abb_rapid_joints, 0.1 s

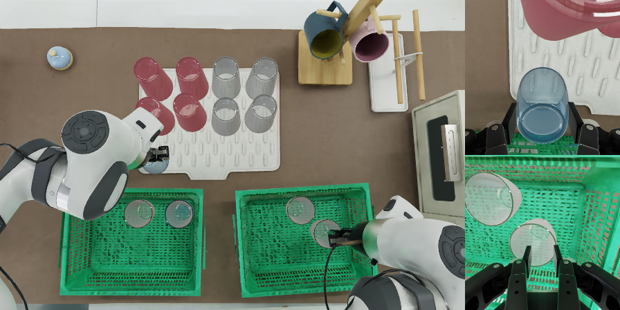R joints 2 -30 11 -154 16 122 -1, 341 -292 117, -5 13 -99, 10 -99 -13, 31. L joints -18 9 -10 -118 -1 127 -27, 530 188 82, -2 -3 -100, 8 -100 2, 58. Camera 453 -16 879, 11 -2 -99, -1 -100 2
T_ROB_R: MoveAbsJ [2.0,-30.0,11.1,-153.9,16.0,121.7,-1.5], vmax, fine, tool0;
T_ROB_R: g_MoveTo 31.2;
T_ROB_L: MoveAbsJ [-17.5,9.3,-9.6,-117.6,-0.6,126.7,-27.3], vmax, fine, tool0;
T_ROB_L: g_MoveTo 58.3;

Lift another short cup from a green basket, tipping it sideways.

T_ROB_R: MoveAbsJ [0.7,-33.1,12.2,-156.6,13.5,123.7,0.6], vmax, fine, tool0;
T_ROB_R: g_MoveTo 31.6;
T_ROB_L: MoveAbsJ [-17.8,11.7,-9.0,-114.7,2.2,127.0,-28.6], vmax, fine, tool0;
T_ROB_L: g_MoveTo 18.1;
